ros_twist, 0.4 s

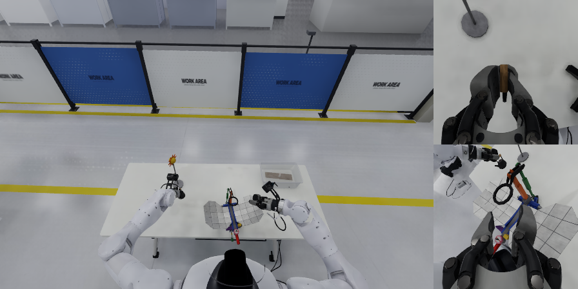R 447 -136 350, 40 84 -36, 71 -53 -46, 36. L 596 300 178, 66 -16 -73, -10 -99 12, 11. Camera -101 44 1323, 70 2 -71, 3 -100 0

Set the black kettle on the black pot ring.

right_twist: {linear: {x: 0.000, y: 0.000, z: 0.000}, angular: {x: 0.00, y: 0.00, z: 0.00}}
right_gripper: {position: 0.037}
left_twist: {linear: {x: -0.061, y: -0.197, z: 0.177}, angular: {x: -0.07, y: -0.05, z: -0.49}}
left_gripper: {position: 0.000}
